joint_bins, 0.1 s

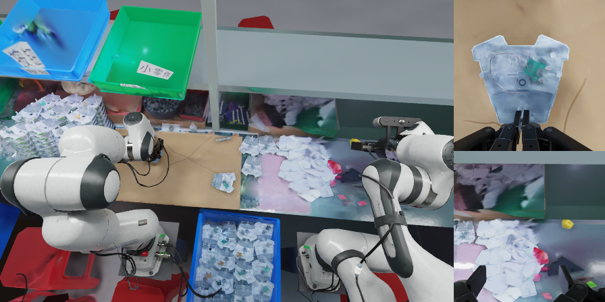R joints -6 -64 -5 -160 -1 124 -10, 346 -438 394, 48 0 -88, 1 -100 1, 90. L joints 16 -3 -15 -160 -3 156 -65, 377 399 66, -1 0 -100, 94 -35 -1, 6. Camera -49 31 1155, 40 3 -91, 8 -100 0

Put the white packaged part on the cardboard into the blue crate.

128 128 128 128 128 128 128 255 120 121 121 127 126 120 125 0
